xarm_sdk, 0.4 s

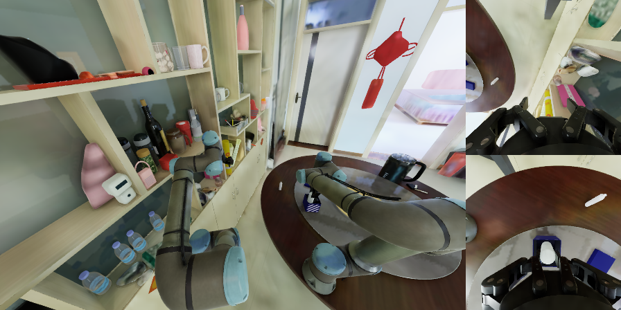R 405 -357 170, 0 0 -100, 100 2 0, 35. L 369 237 422, 48 3 -87, -2 100 2, 88. Camera -338 14 974, 82 17 -55, 16 -98 -8
right.set_servo_cartesian([404.5, -357.1, 170.2, 180.0, 0.0, 90.9])
right.set_gripper_position(342)
left.set_servo_cartesian([368.9, 236.7, 422.0, 178.4, 29.0, -179.9])
left.set_gripper_position(850)

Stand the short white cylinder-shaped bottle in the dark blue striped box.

right.set_servo_cartesian([404.1, -356.1, 115.3, 180.1, 0.0, 91.0])
right.set_gripper_position(200)
